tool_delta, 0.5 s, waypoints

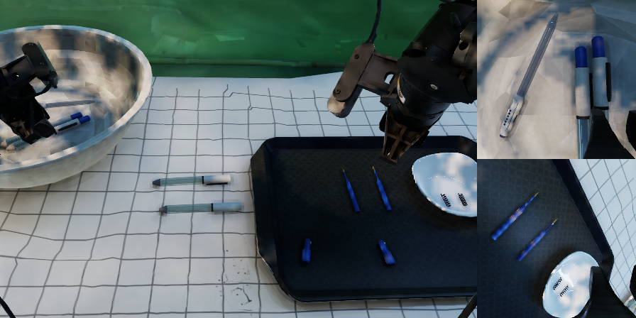R 233 353 396, 27 81 52, 45 -58 68, 25. L -320 477 509, 23 89 40, 56 21 -80, 22. Camera 518, 2 74 67, 100 -3 0

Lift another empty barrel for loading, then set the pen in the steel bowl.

R470491522513491521501 L554528430498507512499
